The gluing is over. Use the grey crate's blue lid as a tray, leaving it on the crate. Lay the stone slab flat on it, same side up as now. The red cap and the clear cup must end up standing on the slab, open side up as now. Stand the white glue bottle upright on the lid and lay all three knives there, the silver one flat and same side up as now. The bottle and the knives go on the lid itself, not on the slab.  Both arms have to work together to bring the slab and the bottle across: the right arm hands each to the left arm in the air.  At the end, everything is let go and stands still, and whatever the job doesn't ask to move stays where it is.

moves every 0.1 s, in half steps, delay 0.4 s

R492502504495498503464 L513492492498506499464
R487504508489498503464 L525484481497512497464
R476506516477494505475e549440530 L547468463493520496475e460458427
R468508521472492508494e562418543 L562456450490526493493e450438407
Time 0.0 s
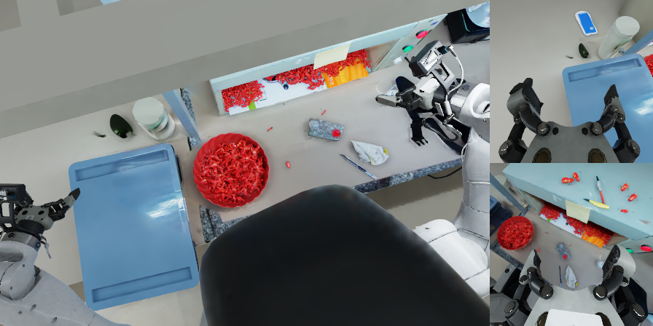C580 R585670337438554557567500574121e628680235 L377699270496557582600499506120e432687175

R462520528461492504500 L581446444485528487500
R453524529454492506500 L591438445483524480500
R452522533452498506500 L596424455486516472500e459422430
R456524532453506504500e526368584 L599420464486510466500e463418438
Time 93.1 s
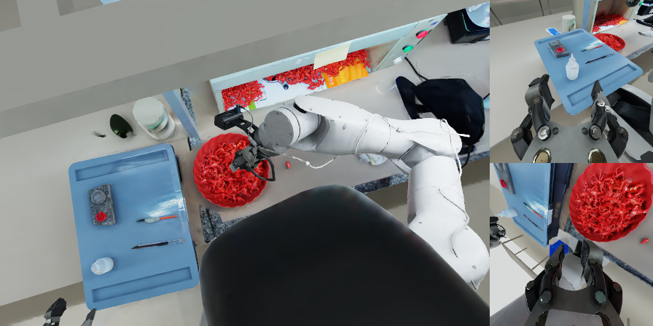C580 R494700291449584481570553547032e600663292 L395707197522527594597499477074e401615156

R592460613494554471500e529324494
R586458607496550473500e513346485
R581458603498548472500
R574460597500544473500
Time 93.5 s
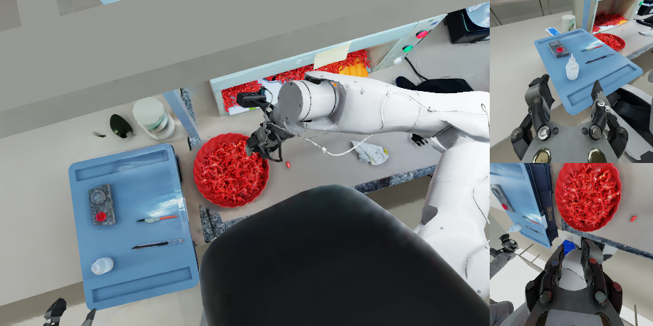C580 R505697300457588482585547525032e608640297 L395707197522527594597499477074e401615156

R574462592501542471500
R580462599501544469500
R585460609505546466500
R590460614508550463500
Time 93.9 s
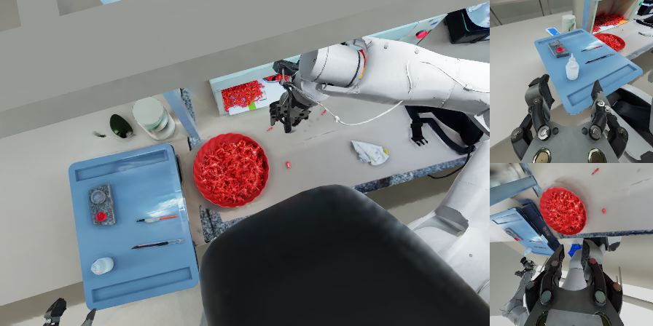C580 R522691318469594488595530492032e609612295 L395707197522527594597499477074e401615156

R591462617515548461500e371420476
R591462617519546460500
R589466618527542460500
R587470618534538460500e380502496
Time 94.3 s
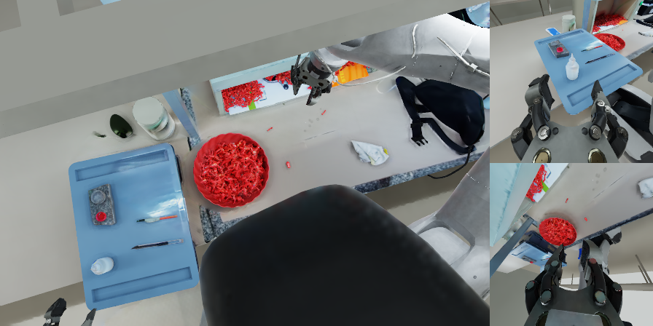C580 R539686336488599493591509460032e597592291 L395707197522527594597499477074e401615156

R575478601536528465500e404508497
R564480589539520468500
R540488559529512480500
R523494539519506487500
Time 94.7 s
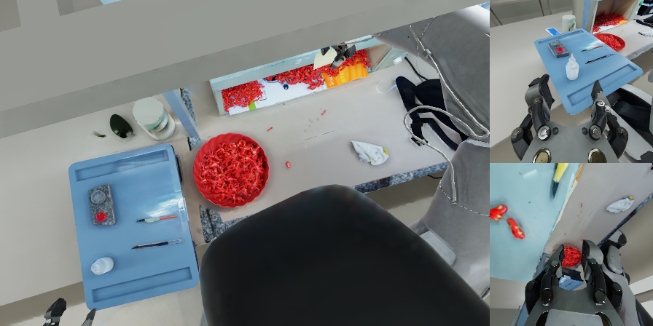C580 R558679358513599507574495432032e575583289 L395707197522527594597499477074e401615156

R509496519510502495500e470506497
R500498506e477502495
R497496501
R494500500
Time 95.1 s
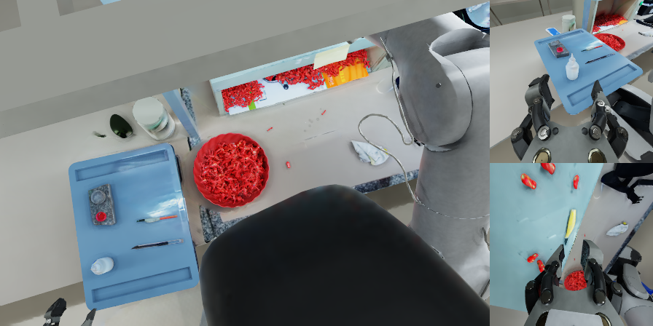C580 R570676373533591525563499422032e563584288 L395707197522527594597499477074e401615156

R494500498
R494498500
R496498501
hold
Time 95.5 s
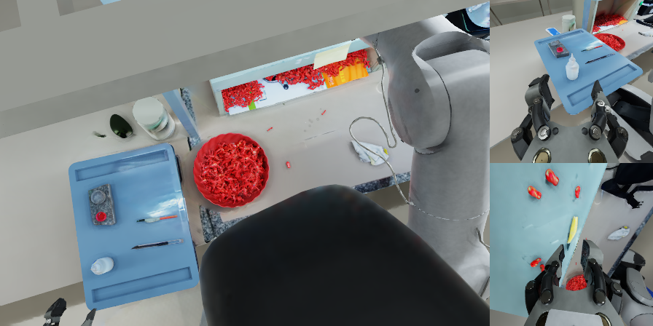C580 R571675375535589528562500422032e559585288 L395707197522527594597499477074e401615156

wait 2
R507514504
R513528511
R525548514
R529560515e492540525
R524548510e486534519
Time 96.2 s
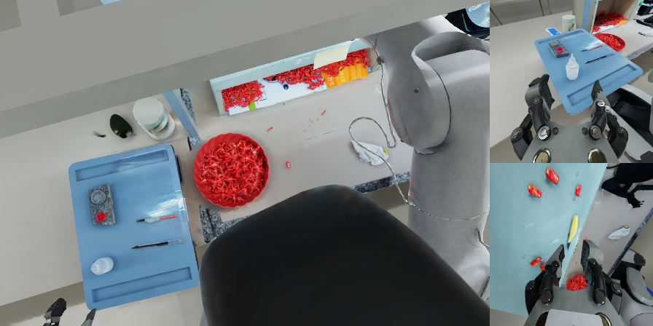C580 R571675375534590528563501422032e559586288 L395707197522527594597499477074e401615156

R515528505
R506512506
R505510504
R506510502
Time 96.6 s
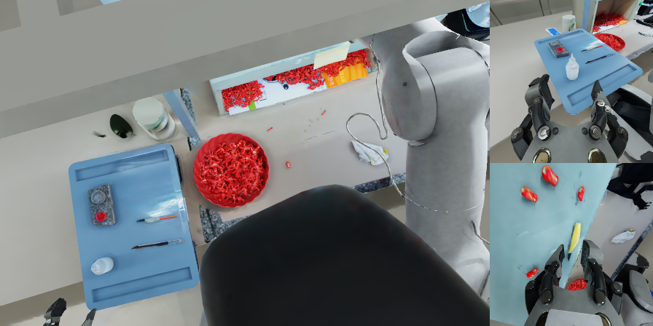C580 R574684378534590528563501422032e559590291 L395707197522527594597499477074e401615156

R506508502e483510501
R506506502500502500485e484508499
R506502502501500498485
R502500501501500498489
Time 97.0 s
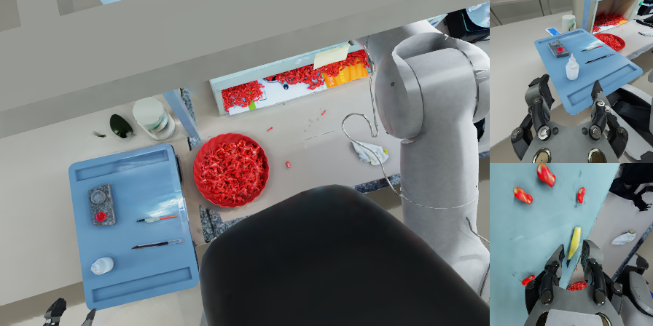C580 R575687379534590528563501422032e558592293 L395707197522527594597499477074e401615156

hold
hold
R504502499
hold
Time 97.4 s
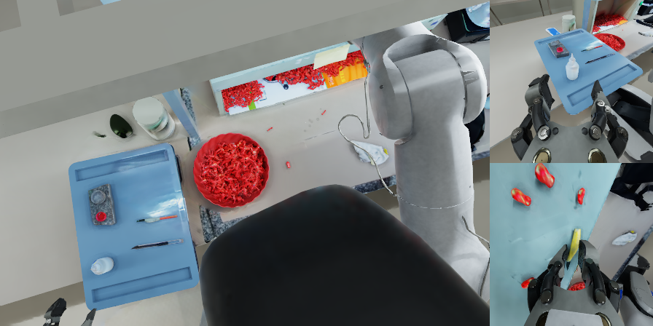C580 R575688379534590528562501422019e556594293 L395707197522527594597499477074e401615156

R503502499498500499484
R501500498500500500484
R500500500500500500492
R500500500500500500492
R500500500500500500493
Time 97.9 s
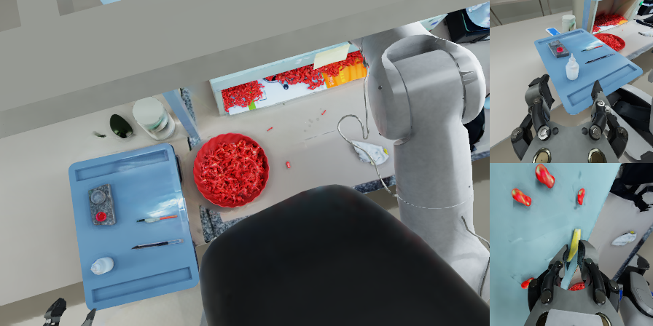C580 R576688379535590528562501422013e556594293 L395707197522527594597499477074e401615156

hold
hold
hold
hold
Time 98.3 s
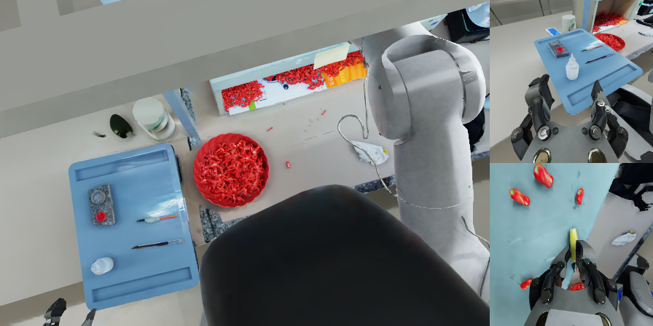C580 R576688379535590528562500422009e556594293 L395707197522527594597499477074e401615156

R500496500
R500494500
R500492500
R500492500
R500494500
Re488504498
Re488504498
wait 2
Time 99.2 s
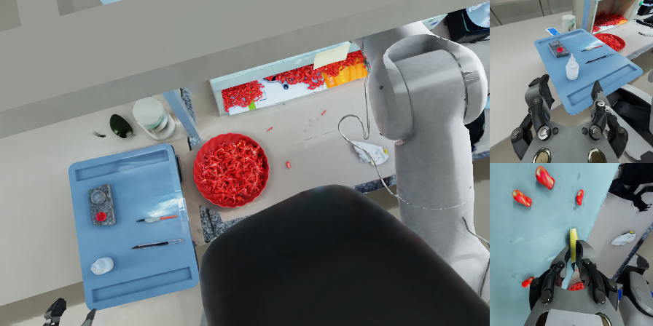C580 R576687379534590528562501422009e556593292 L395707197522527594597499477074e401615156

hold
hold
R501488498
R499474497
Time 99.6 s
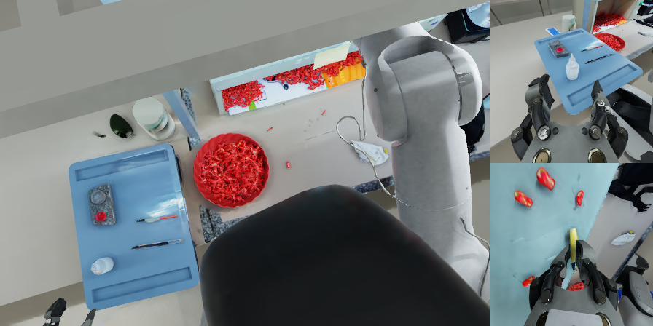C580 R576686379535589528562500422009e555593292 L395707197522527594597499477074e401615156

R490468484495494503493
R484472472491488503493
R469480446484478503493
R458486428479472506493e483458461
R442492410477462507493e484452451
R441496402479456506493
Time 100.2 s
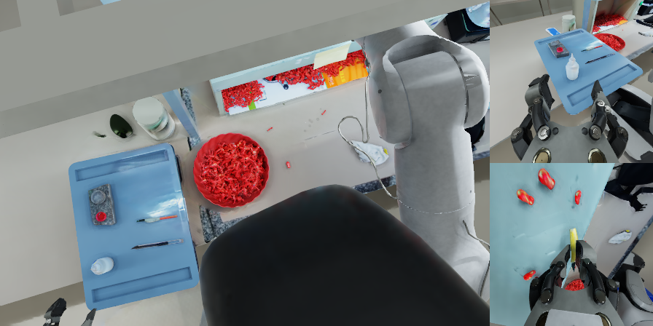C580 R575682377533591526564499423009e555590290 L395707197522527594597499477074e401615156

R430506396481452509493
R429512398483450507493
R426522403487448507493e513462458
R425528407490446505493e521466467
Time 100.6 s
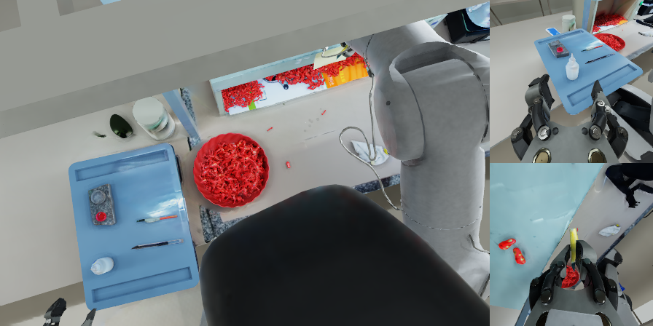C580 R566681362524595520580492441009e553582283 L395707197522527594597499477074e401615156

R417534411493446508493
R416538415496446507493
R415540417497446503493
R414542420497444503493e502500501
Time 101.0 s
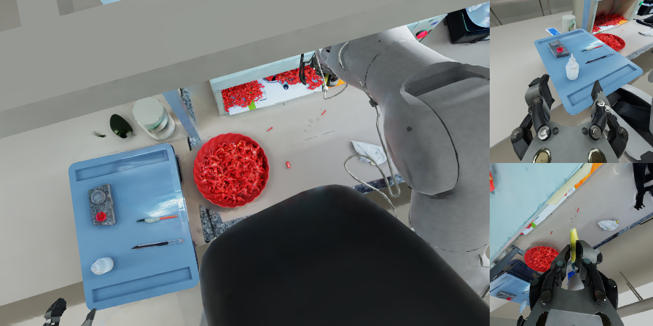C580 R551685344514598516596491475009e552574273 L395707197522527594597499477074e401615156

R412544426499444504493e506506514
R406546426498448508493
R403546428498448506493
R404546432499446504493e476528522
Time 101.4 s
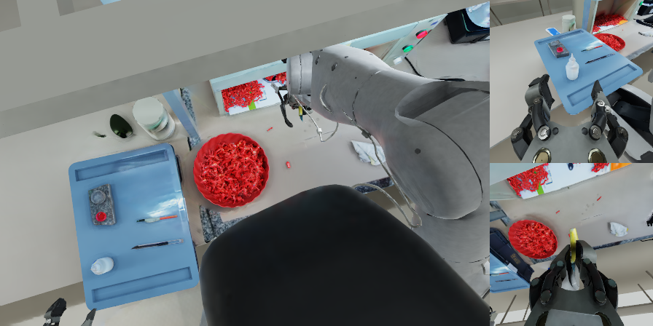C580 R533693328503598517599495514009e551572269 L395707197522527594597499477074e401615156

R403544434501448504493e482534532
R399540435500452506493
R397538436500452506493
R395538440500452506493e468548528
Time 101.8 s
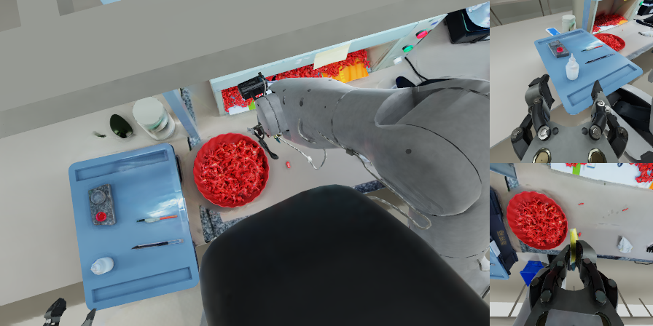C580 R513701314493598517587498550009e548575271 L395707197522527594597499477074e401615156

R395534442500452506493e475554538
R392532438497456510493
R391528440499456510493
R393528441501456509493e464564520
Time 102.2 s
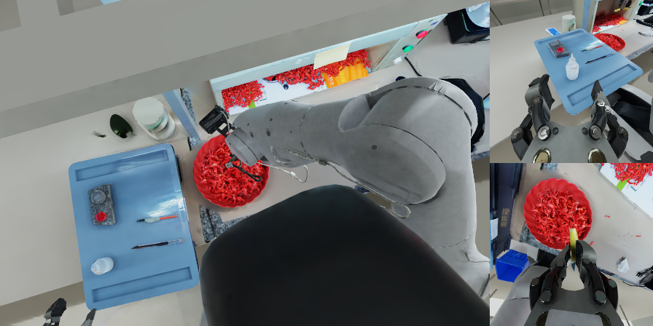C580 R493709301484598514564500577009e542581274 L395707197522527594597499477074e401615156

R390524442503458509493e473572527
R387522439498462512493
R388520442500462513493
R390518442503460511493e462576501
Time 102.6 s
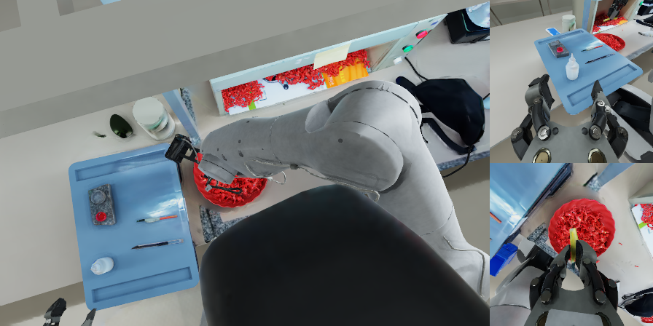C580 R471714290474596508536502593009e535591278 L395707197522527594597499477074e401615156

R395514446503464511493e470584507
R397512447498470514493
R421512458499476510493
R439512466502480507493e480560491
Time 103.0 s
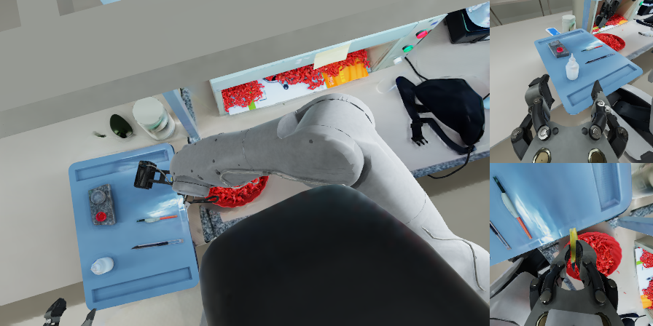C580 R449718279465594501507501600009e528604279 L395707197522527594597499477074e401615156

R466524483501488504493e494564506
R481536486495496503493
R497536495
R501528498e506542508
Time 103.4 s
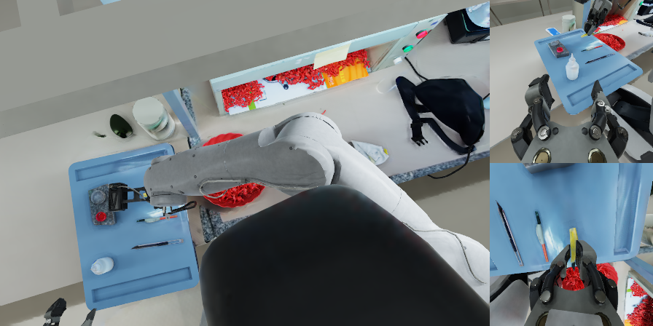C580 R431719270458591494486500599009e522617278 L395707197522527594597499477074e401615156

R501520498e510540514
R499516496
R501508498498502499525
R503506499500500500525
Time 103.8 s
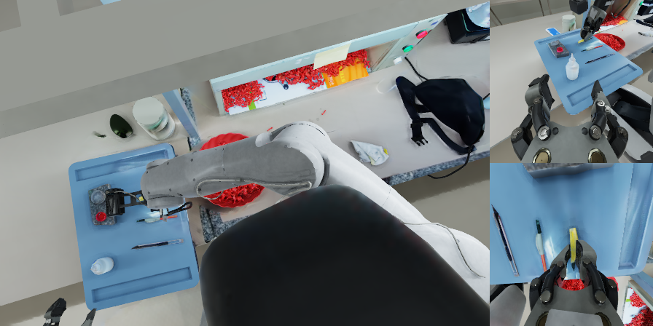C580 R427725268457590493482500598009e521626278 L395707197522527594597499477074e401615156

R503504499501500498519
R500500500500500500500
R500500500
hold
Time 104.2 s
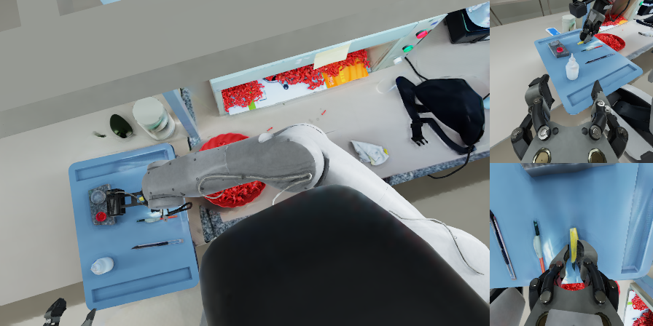C580 R427726268457590492483501598021e522630280 L395707197522527594597499477074e401615156

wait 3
R502486501
R504470501
R508442502
R510422503e530474531
R511412506502500501540e535476534
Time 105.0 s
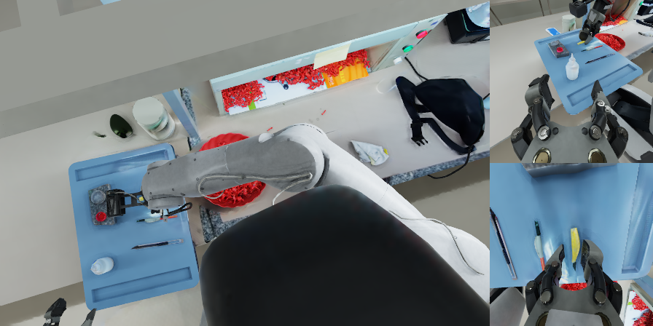C580 R427726267457590492483501598032e522629280 L395707197522527594597499477074e401615156

R510412501497502501540
R510432501500500500537
R505450504500500500517
R506476502500500500507e512500510
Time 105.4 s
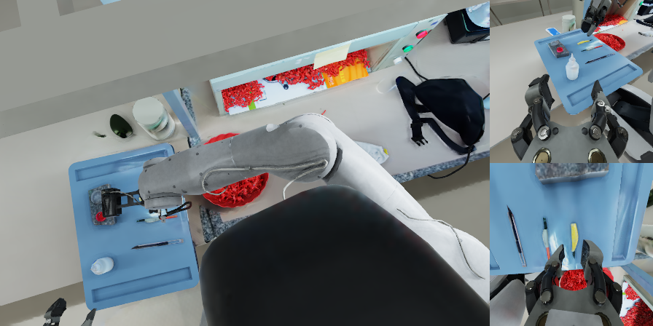C580 R428715268457590492482500598038e525624283 L395707197522527594597499477074e401615156

R502490501e508508509
hold
hold
hold
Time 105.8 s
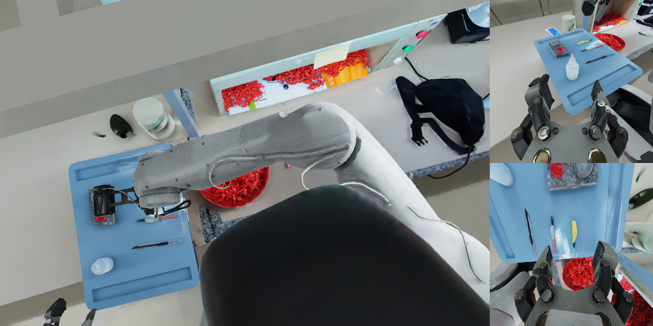C580 R430703268457590492483500598080e530619287 L395707197522527594597499477074e401615156

hold
hold
hold
hold
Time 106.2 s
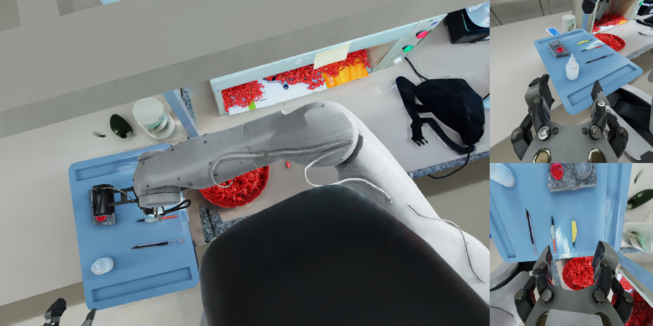C580 R430702268457590492483501598080e531620288 L395707197522527594597499477074e401615156

hold
hold
hold
hold
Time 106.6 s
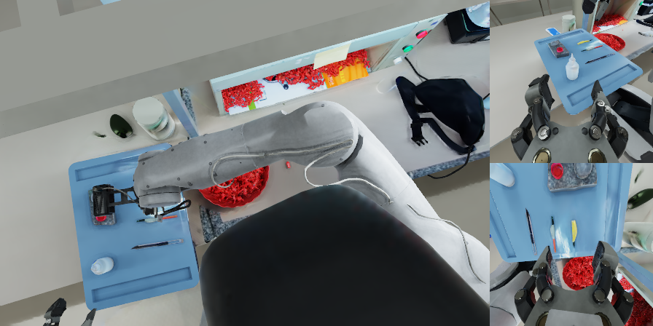C580 R430702268457590492483501598080e531620288 L395707197522527594597499477074e401615156

hold
hold
hold
hold
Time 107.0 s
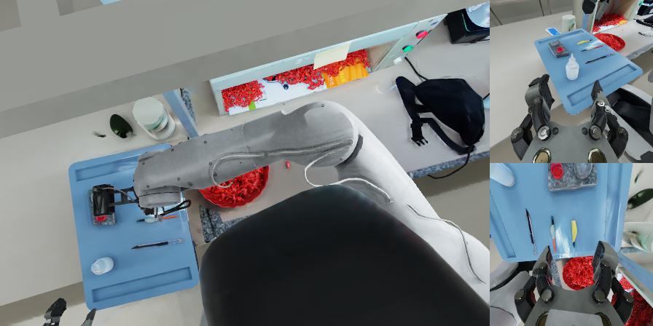C580 R430702268457590492483501598080e530620288 L395707197522527594597499477074e401615156

hold
